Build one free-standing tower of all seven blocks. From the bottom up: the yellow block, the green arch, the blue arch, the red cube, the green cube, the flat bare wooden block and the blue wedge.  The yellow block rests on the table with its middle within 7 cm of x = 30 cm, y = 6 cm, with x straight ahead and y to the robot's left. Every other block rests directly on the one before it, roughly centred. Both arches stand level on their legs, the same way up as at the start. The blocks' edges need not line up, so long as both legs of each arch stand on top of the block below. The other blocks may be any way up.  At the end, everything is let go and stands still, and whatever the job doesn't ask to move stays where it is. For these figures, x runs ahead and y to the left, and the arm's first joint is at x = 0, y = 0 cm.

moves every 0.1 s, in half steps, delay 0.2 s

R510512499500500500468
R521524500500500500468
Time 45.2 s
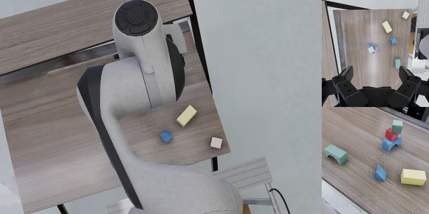C578 R490754323500600500527499404085e523679208

R549560497498494501471
R578594496497490503480
R600628491496478506489
R609646486492470509500
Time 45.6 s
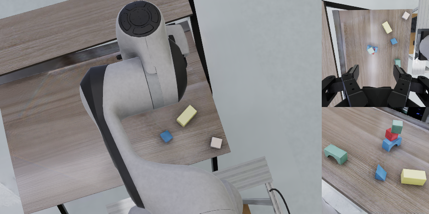C578 R492757323500600499528499404060e524679208

R602654484491458511500
R593656483490452514500
R581658483488446516500
R572658483488444516500
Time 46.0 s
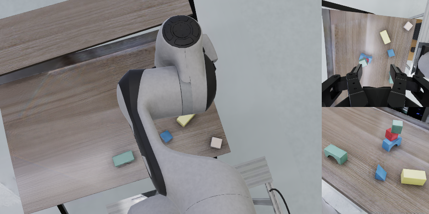C578 R507776322495600496541498409053e525678211

R560664483488446516500
R551670482490448514500
R532662481492460509500
R517652482493472504500
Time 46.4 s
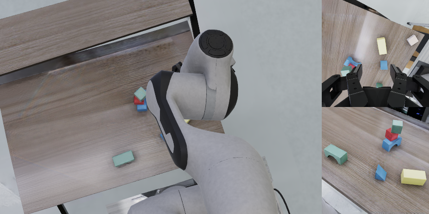C578 R517798319488599490563500423053e527674224

R506618486494484502500
R503588489494490500500
R502554493495494497500
R503530497
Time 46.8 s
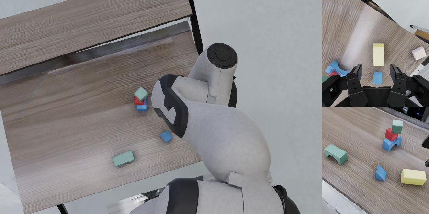C578 R520818317485598486573501431053e524671244

R504514501
R503508503
R503506503
R503506501
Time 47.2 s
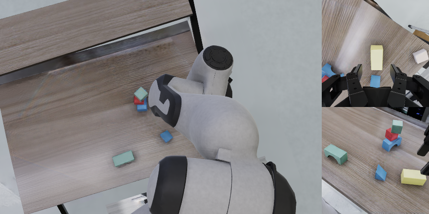C578 R520822316487598484574499433053e522671252

R500506500
R500504500
hold
hold
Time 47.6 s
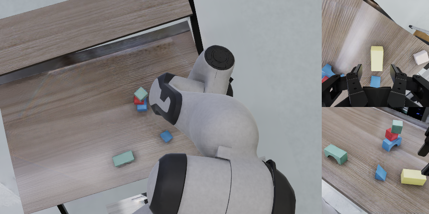C578 R520823316486598484574500433053e522671253

hold
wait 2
R499514496
R498530494
R496548489
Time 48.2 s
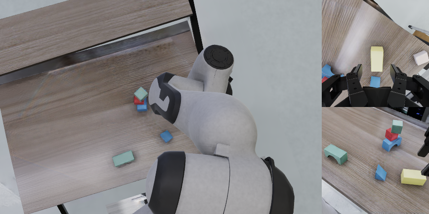C578 R520823316487598484574499433053e521671254

R496564482
R498566480
R500566481
R501552485
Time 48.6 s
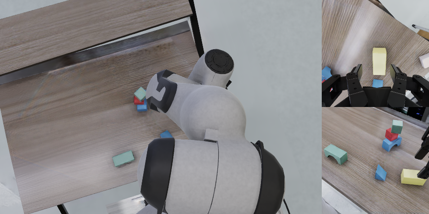C578 R519828316484598486573502432053e517672261

R499538492
R497522499
R496512501
R494506502
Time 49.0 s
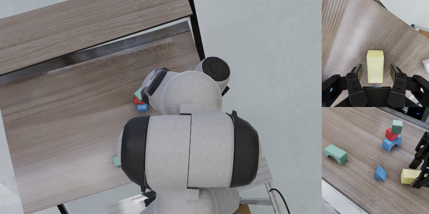C578 R519835313486598485574500432053e510674270

R494502500
R492502501
R492502501
R494500500501500502460
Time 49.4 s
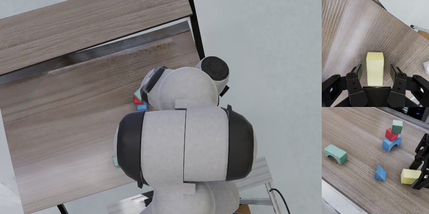C578 R520836314487598484574499433053e509675272

R497500499501500502460
R502500499500500500460
R504500499500500500460
R504484499500500500468
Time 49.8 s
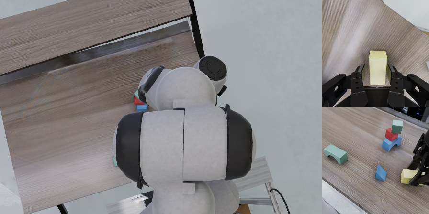C578 R518836314486598484574500433036e509675272

R504468499500500500472
R479446492500496500472
R449424485501492504472
R400420469500472506490
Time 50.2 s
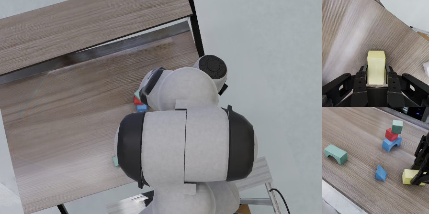C578 R520836314489598484576498435028e510674271

R366424457501454508490
R350440451501438508490
R346458446500426506490
R350482445499422503490
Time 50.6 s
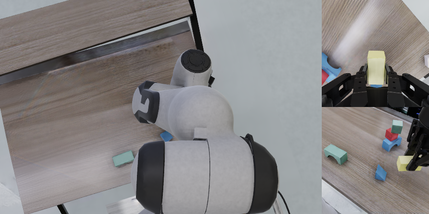C578 R510827313492598482587498450028e516671259

R358502444498420501490
R386532450496434501490
R409558460496450501490
R449566478497470499490
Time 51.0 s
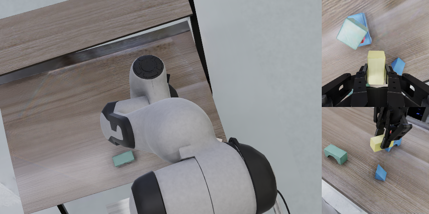C578 R487825307498598481599500486028e514671255

R481566493499482496490
R497550503499492496490
R501534508
R498518507
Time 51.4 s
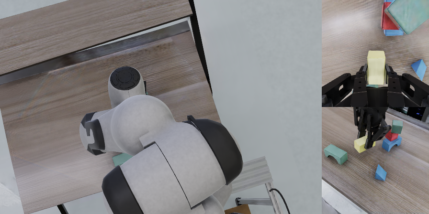C578 R478832302499598480600501502028e503672261

R496508506
R492502502
R492500501
R494498500
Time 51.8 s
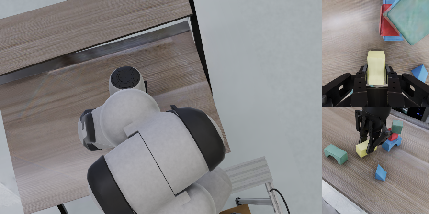C578 R479836303501598479600500503028e498674265

R494498500
R494498500
R496498499
hold
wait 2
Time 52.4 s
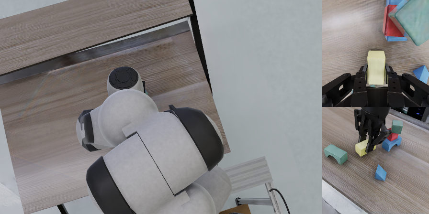C578 R478835303501598479600500504028e497674265

hold
hold
hold
hold
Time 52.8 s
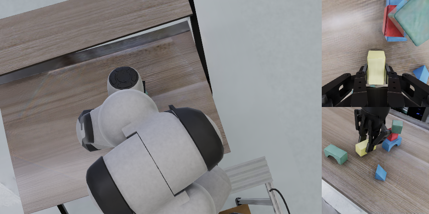C578 R478835303501598479600500504028e497674265

hold
R499502498
R499504498
R499506498
R499506498
R500506500499498498529
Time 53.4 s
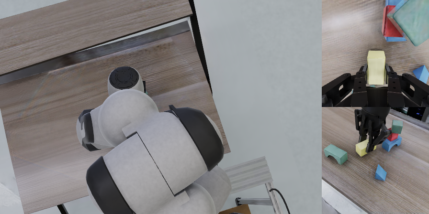C578 R478835303500598479600500503028e497674265

R502506499499498498529
R502490499499498498529
R502474499499498498522
R496444489495488497514
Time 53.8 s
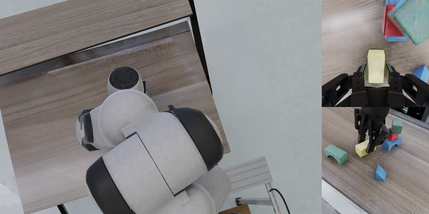C578 R478836303500598479600500503040e498674265

R487414473489480497505
R471412442478464497527
R459422419470452497527
R458456408469452495528
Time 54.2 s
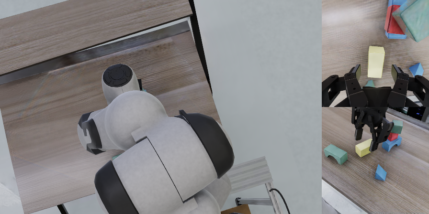C578 R478831302505597476599497512057e502673262

R462486407473454496522
R479508429480468496514
R492520450487482498505
R504518472491490497500
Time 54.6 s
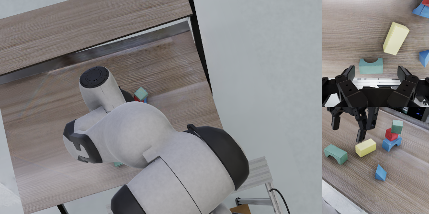C578 R471825290513593466594499533082e506671256

R508512485493494498500
R506506494
R501502497
hold
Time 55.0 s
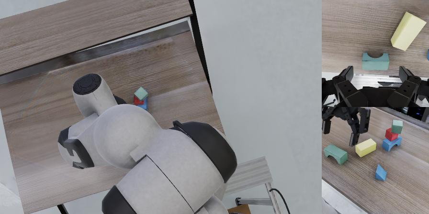C578 R471827285516592463592499538084e503671257

hold
R502512493498504501500
R503522491499508498500
R508536485499510498500
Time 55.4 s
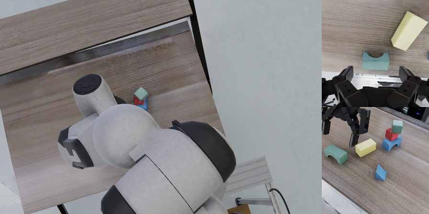C578 R471827285516591463592500539084e502672258

R511546482501508497500
R513548481
R513548481500502500500
R510538486
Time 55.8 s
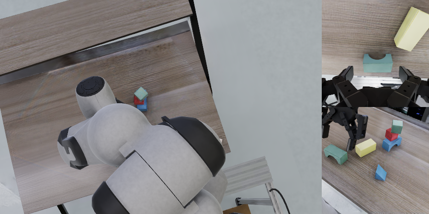C578 R471831283514591461594500534084e498673260

R509528489
R506516494
R503508497
hold
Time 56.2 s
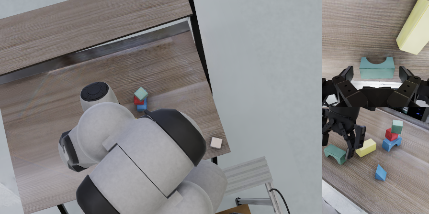C578 R472836281514591460594500533084e492675263

hold
hold
hold
R503500497502500499460
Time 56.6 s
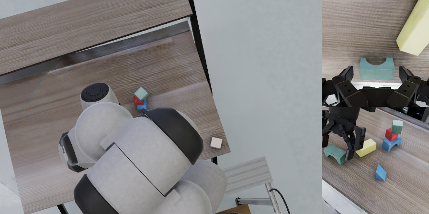C578 R472837281514591461594500534084e491675263

R503500497502500499460
R503500497500500500460
R501498497500500500460
R500484500500502500460
